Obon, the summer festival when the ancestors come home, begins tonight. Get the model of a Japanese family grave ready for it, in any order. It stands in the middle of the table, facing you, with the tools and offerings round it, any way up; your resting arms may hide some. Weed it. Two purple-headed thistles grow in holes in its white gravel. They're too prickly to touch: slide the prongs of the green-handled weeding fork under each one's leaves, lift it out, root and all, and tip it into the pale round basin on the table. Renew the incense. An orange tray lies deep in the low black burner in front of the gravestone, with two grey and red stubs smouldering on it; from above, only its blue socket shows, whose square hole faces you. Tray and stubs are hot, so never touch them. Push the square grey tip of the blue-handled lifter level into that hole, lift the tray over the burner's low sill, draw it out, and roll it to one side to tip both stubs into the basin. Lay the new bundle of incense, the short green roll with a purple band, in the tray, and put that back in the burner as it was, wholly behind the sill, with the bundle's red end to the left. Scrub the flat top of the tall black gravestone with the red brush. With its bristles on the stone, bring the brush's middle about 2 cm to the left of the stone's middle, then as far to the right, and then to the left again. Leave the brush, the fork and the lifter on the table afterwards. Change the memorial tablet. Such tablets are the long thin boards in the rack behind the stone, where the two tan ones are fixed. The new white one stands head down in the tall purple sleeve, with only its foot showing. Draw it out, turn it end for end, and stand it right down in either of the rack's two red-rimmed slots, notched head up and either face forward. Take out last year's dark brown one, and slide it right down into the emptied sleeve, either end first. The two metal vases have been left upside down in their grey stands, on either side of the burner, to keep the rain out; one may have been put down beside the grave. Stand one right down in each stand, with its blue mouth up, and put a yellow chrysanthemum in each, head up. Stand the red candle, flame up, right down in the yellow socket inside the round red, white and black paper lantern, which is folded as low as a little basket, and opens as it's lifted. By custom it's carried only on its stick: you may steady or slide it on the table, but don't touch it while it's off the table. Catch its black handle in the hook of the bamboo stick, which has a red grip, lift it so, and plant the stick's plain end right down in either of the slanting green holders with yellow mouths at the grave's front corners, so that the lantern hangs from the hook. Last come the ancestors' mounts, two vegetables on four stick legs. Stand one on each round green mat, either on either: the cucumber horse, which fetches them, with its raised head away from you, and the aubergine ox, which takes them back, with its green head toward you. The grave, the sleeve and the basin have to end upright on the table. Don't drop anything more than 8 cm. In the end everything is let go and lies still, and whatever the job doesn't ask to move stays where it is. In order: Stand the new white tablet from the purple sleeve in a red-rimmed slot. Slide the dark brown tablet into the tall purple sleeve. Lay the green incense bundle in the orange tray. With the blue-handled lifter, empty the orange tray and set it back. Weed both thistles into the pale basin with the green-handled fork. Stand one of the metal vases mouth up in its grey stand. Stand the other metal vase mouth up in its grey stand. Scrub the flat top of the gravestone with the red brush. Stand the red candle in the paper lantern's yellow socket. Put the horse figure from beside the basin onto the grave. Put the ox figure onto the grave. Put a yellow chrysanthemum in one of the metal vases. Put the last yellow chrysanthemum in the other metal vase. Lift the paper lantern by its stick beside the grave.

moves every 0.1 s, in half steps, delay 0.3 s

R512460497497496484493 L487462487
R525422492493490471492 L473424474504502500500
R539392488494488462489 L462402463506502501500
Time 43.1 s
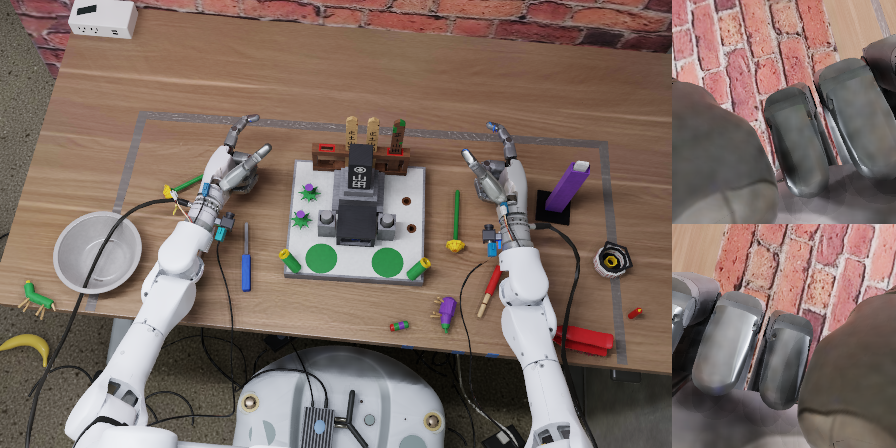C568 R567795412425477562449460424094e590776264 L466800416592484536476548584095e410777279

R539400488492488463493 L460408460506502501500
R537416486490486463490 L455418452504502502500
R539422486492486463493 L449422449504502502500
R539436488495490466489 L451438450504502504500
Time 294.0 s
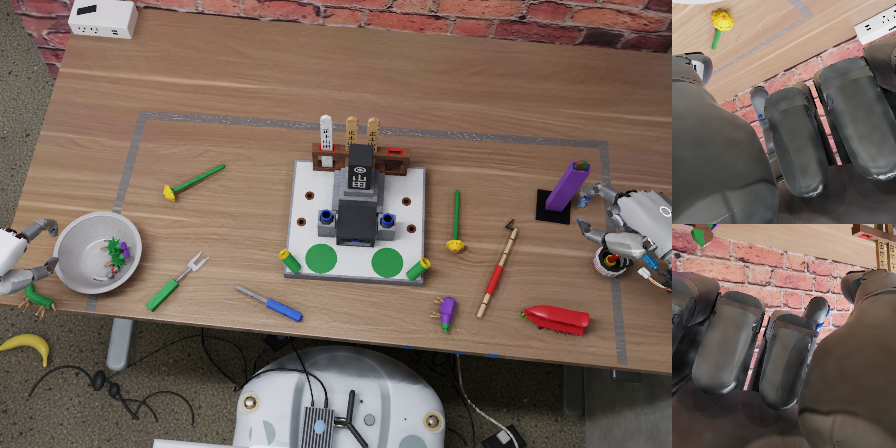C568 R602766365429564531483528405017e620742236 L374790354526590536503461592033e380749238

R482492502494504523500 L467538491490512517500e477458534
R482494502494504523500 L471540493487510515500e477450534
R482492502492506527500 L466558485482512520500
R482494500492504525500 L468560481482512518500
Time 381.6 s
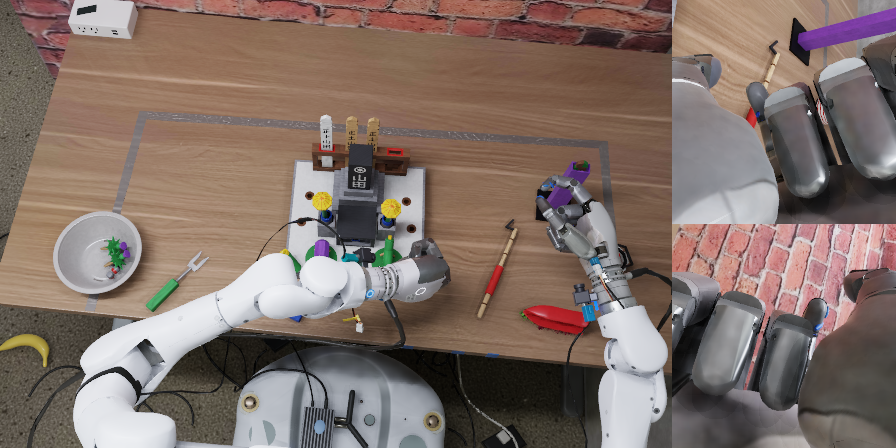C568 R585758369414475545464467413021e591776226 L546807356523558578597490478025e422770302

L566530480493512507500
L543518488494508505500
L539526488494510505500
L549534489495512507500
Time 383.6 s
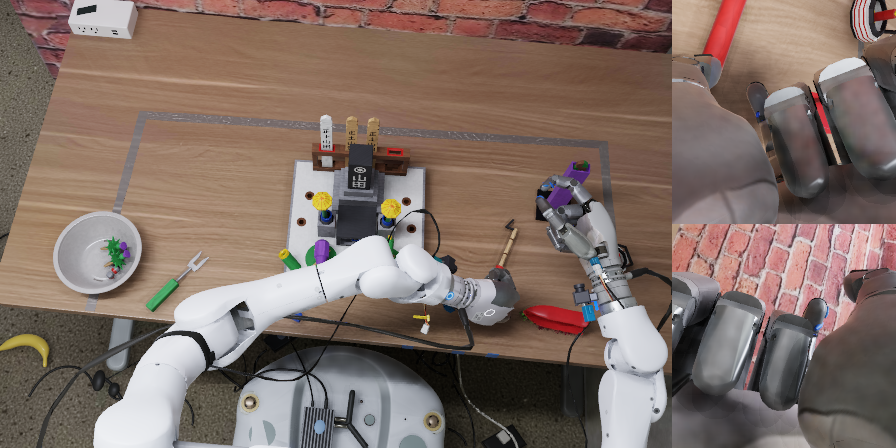C568 R585758369414475545464467413021e591776226 L574827347531571563590500456025e453763314

hold
L505512510
L508524517
L504532520
L504532520
L503526516
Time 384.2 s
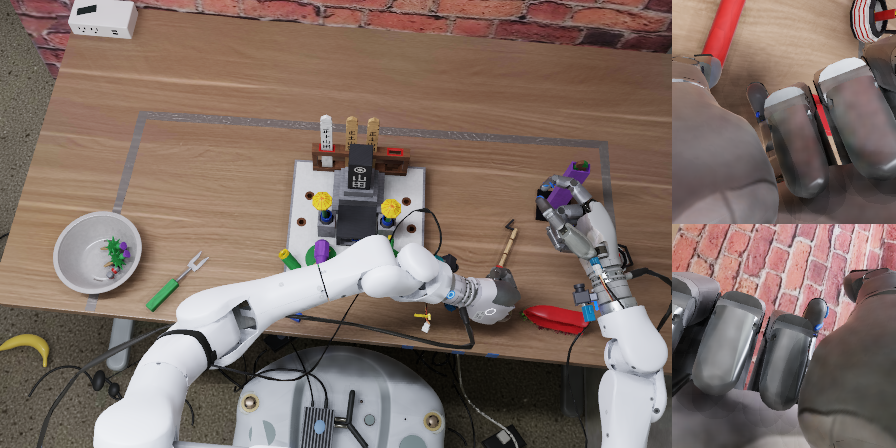C568 R585758369414475545464467413021e591776226 L576829349532571563590499456025e454762314

L503520512
L503514508
L503512508
L502506504500498500491
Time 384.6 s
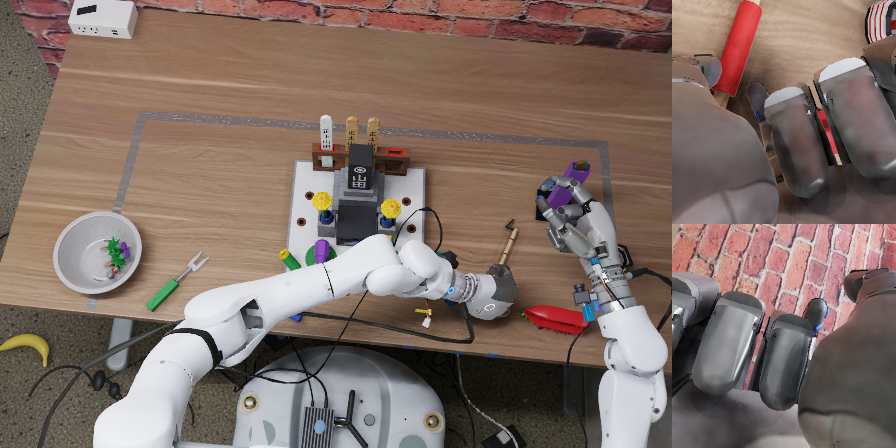C568 R585758369414475545464467413021e591776226 L576834352531571563590500456025e457762314

L500502502500498500491
L500500500500500500485
L502500500500500500488
L502500500500500500491
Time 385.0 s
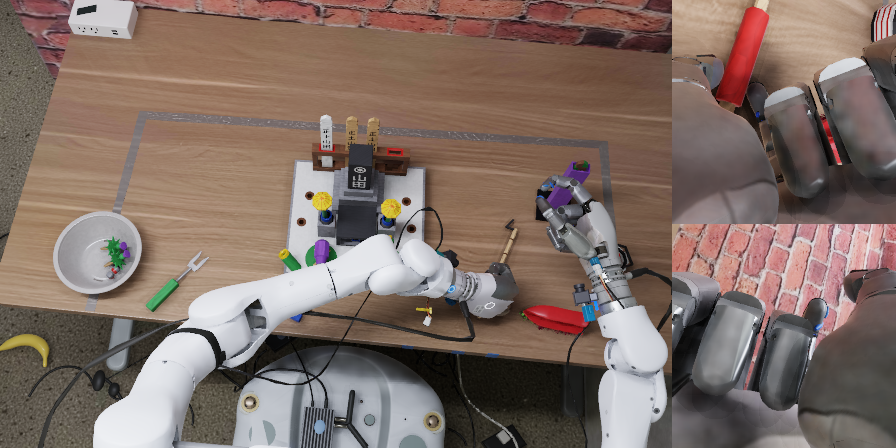C568 R585758369414475545464467413021e591776226 L577835353531571564590500457018e458761314

L500500500500500500495
L500500500500500500495
L500484500500500500495
L498468500
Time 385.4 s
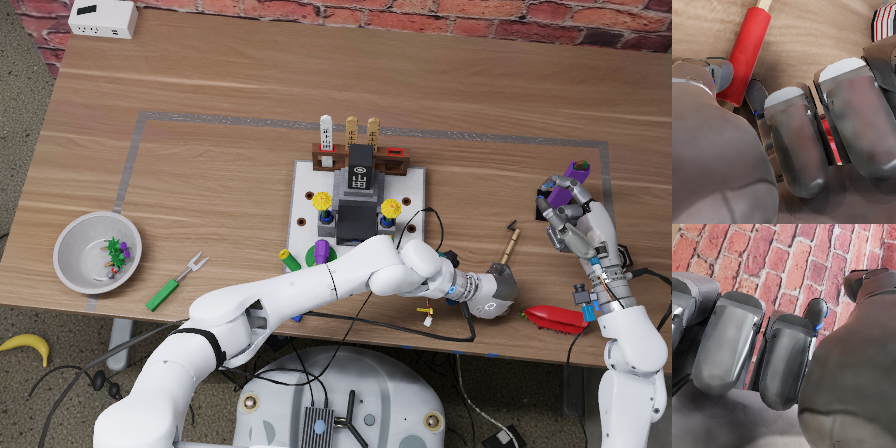C568 R585758369414475545464467413021e591776226 L577835352531571563590500456013e458761314

L500448504
L501438506
L501456506
L501480506
L496498504
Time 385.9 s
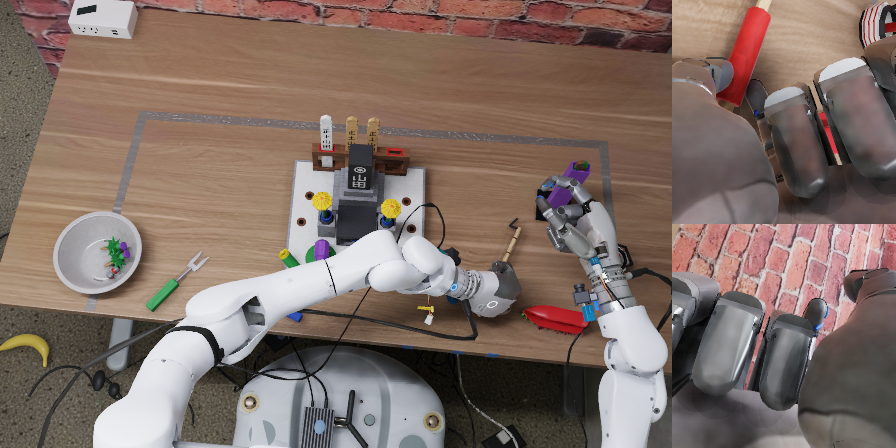C568 R585758369414475545464467413021e591776226 L577827352531571563590500456013e457760315

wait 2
R498468484505506485500 L490458505493496495490
R499438470509512473500 L481416508487494487490
R486424461513512465500 L477388516486492481490
R476434462513512465500 L474388519486492481490
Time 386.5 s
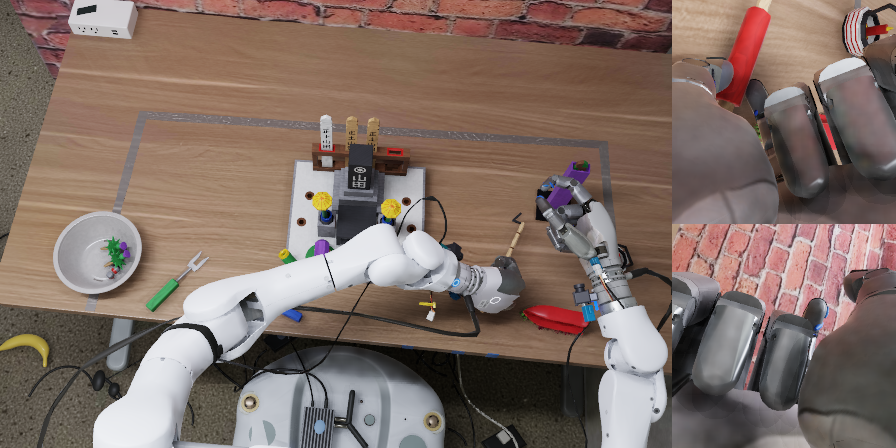C568 R585757368415477547461469413021e591775224 L576824352531572562590498457013e455759316

R469448469511510471500 L475404516486492483490
R468460477510508475500 L475418516488492483490
R470468481510508477500 L475432512491492485490
R468470483510508477500 L471434513491492487490e460496504
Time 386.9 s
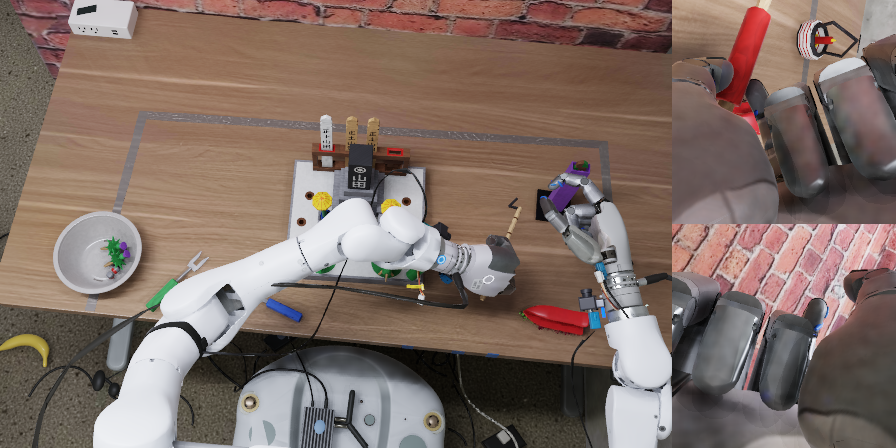C568 R581742361416494554447489416021e592772216 L571801354538574555591481463013e447759318

R464472485510506477500 L471432513491494485490e460494504
R463474487510506479500 L470432519493494485490
R463476489512504479505 L468432519492492483490
R461478492512504477505 L463436516490492483490
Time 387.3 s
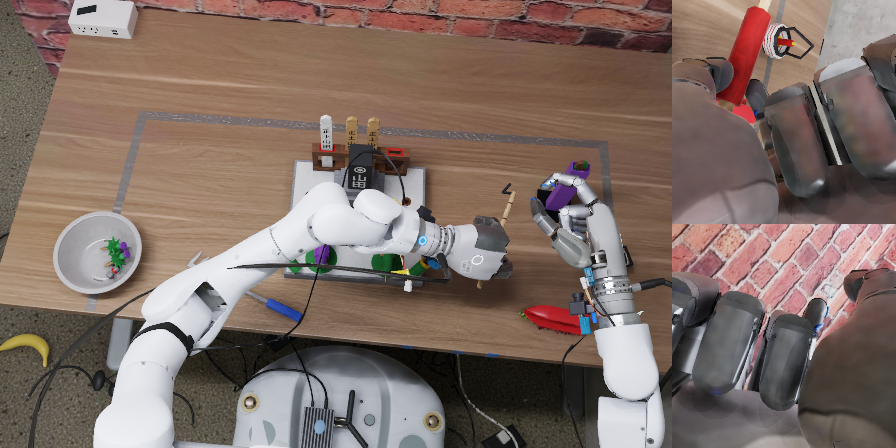C568 R576736359419504559442504419021e592770212 L566788356543574551590470468013e440759318

R463480493510504477500 L461442518491492485490
R461480496510504479500 L458442520492492483490
R464484497512504479500 L454442520494492480490
R466486497512502479500 L454446518494492480490
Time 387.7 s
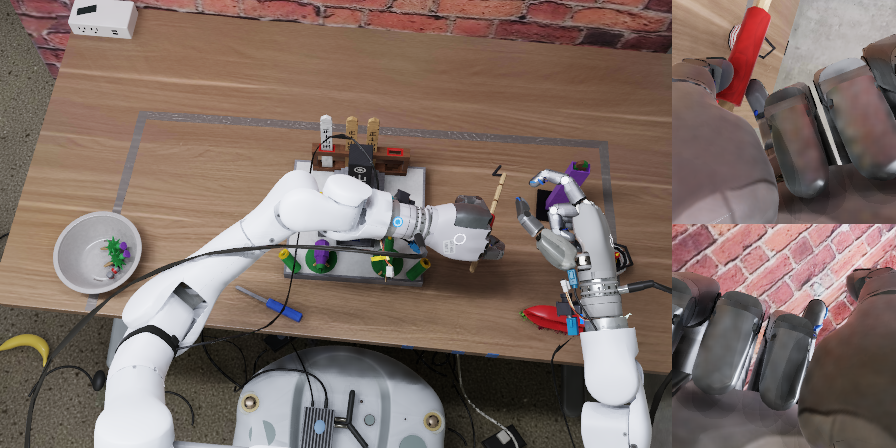C568 R569732357423513563440520422025e593769211 L560775358549572549587457475013e433760316

R466486499512500477500 L450450519494490478490
R464486501512502475500 L446452521494490476490
R468486503510502479500 L448460521496492478490e451508470
R468486505512500477500 L444466521498492476490e448512463
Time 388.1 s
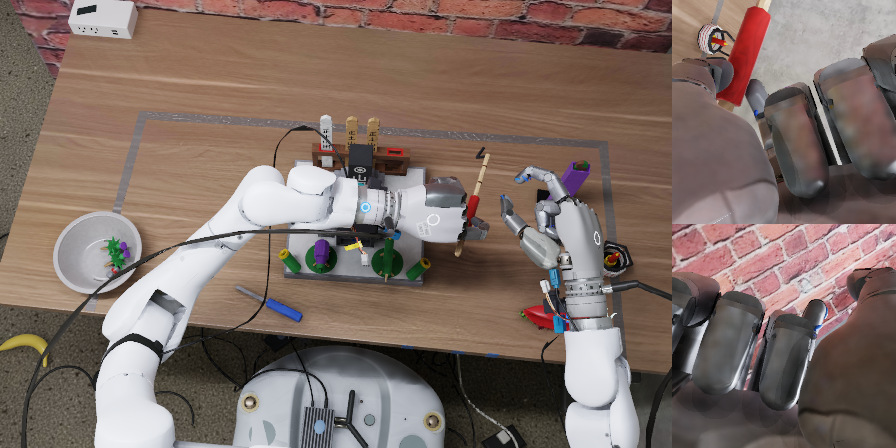C568 R564730357427519565442534426025e594768211 L552766361556567549582446480013e426762313

R469486507515500472500 L438472522499490472490
R474490504512498479500 L450486519500492480490
R477494508512498477500 L475498508499496492490
R477494514515500470500 L494498501
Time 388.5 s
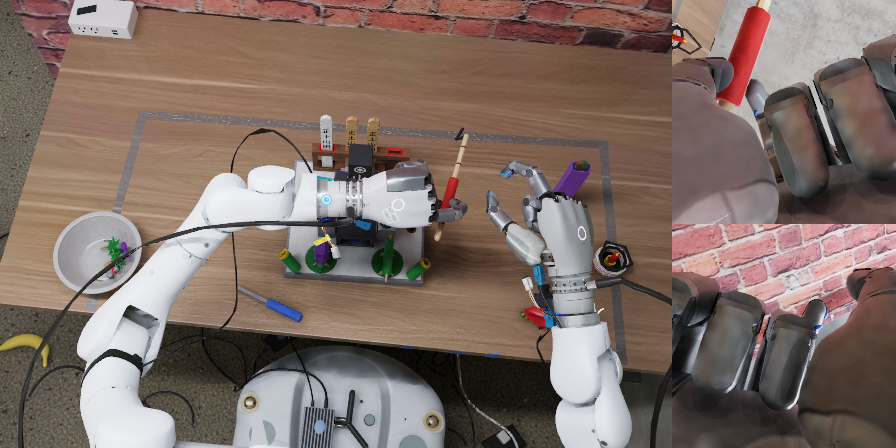C568 R557727358432526569450552431025e598766214 L540758366565557551571431486013e417764306

R473492517519496466500
R475494516519494466500
R482498520517494466500
R482500520517492466500
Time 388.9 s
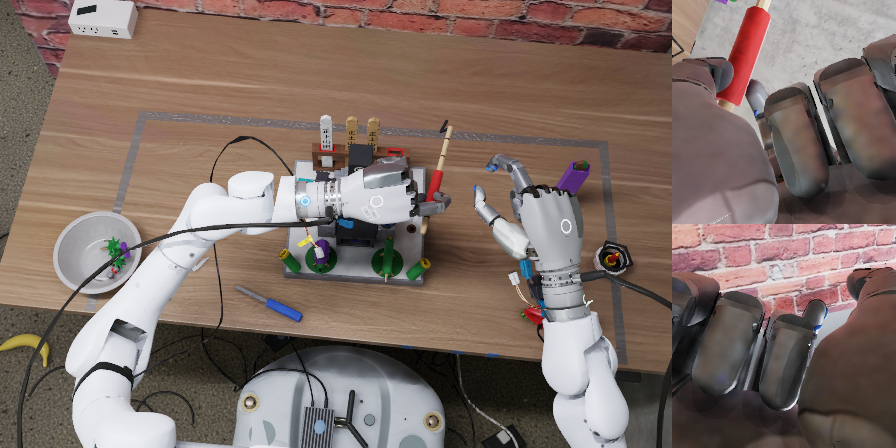C568 R553725360437531571462567436025e602764218 L538758366565555552570430487013e414766303

R486502521517490466500
R490504521517488466500
R494506523515486466505
R496508524515486468505
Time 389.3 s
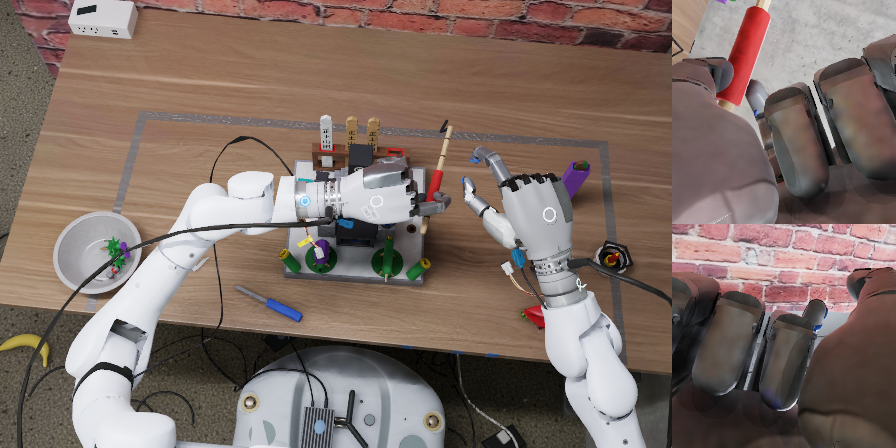C568 R549726364441538571486582445025e609759227 L538757366565555552570430487013e414766303

R498512524515484468500
R498516522513482469500
R502518522511478469500
R504520522509476469500
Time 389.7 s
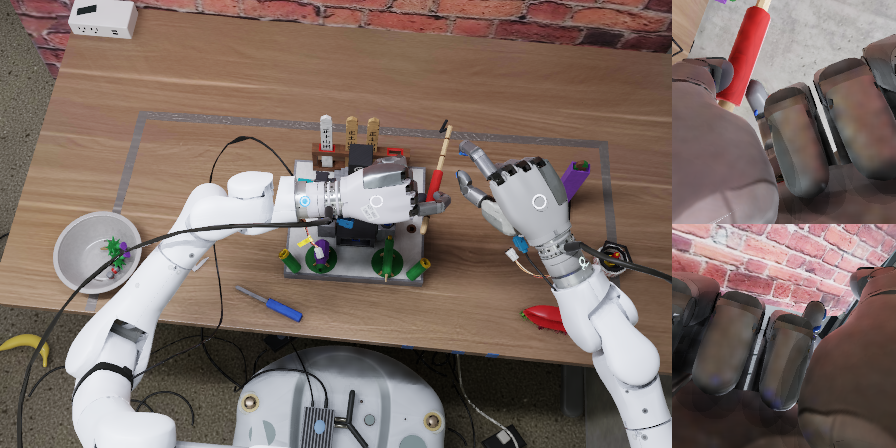C568 R547728367442543570507588452028e615753235 L538757366565555552570430487013e414766303

R508526523507476471500
R508528521506474473500
R508534519502472474500
R508534519502470476500e495488593
